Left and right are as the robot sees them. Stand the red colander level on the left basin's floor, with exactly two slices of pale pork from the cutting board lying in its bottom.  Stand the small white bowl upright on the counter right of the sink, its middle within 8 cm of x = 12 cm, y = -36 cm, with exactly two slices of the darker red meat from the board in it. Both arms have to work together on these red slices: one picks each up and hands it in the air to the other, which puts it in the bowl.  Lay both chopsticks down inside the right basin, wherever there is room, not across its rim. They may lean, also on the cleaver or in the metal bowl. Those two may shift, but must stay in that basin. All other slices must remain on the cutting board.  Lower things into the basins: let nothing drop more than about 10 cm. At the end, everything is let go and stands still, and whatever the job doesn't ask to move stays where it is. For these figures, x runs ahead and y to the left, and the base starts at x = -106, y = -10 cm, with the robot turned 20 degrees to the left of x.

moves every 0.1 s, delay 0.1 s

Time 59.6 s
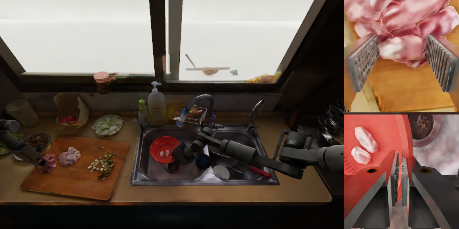C547 R502714363473591530561540432003e586613307 L333705346500600500596500473042e347612275 E500547

R501513504 L500500500500500500489
R502513503 L500499501500500500489
R502513502 L500500500500500500494
R502513502 L501500501500500500494
R501513503e490495503 L500500499500500500494
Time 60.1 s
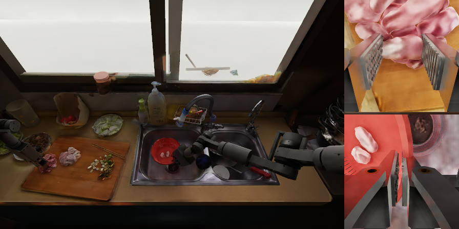C547 R503721365473591530561540432003e582613306 L333705346500600500596500473036e347612276 E500547

R501513502e489495503 L500499500500500500504
R501512502
R501514501
R500513501
R500513500
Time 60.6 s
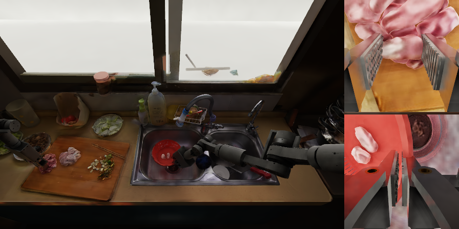C547 R503729366473591530562541432003e575611307 L333705346500600499596500473036e347612276 E500547

R500513500
R500513500
R500513501
R500513500
R499513498
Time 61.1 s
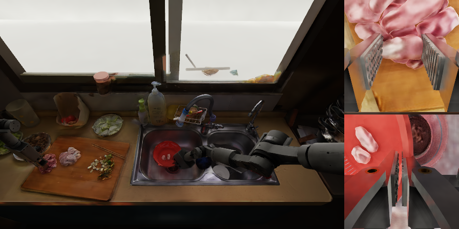C547 R504736367473591530562541433003e564608306 L334705346500600499596500472036e347612276 E500547

R500514502 L500500501
R501515501
R501515501 L499498501
R500515501 L499496501
R500511500 L499497501
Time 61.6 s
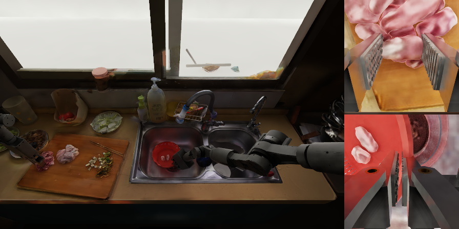C547 R504729363472591530561541432003e563600302 L335690344500600499596500471036e345604273 E500547

R501511500 L500496501
R500514499 L500493500
R500510500 L500497501
R500504500500500500524 L500498501
R501501499500500499524 L500495500
